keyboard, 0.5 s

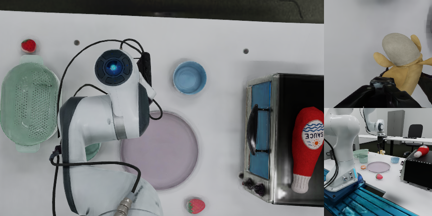R -75 931 101, 1 100 -1, 5 -1 -100, 36. Camera 1039, 3 100 4, 100 -3 0

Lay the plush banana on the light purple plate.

> d47 s125 x36
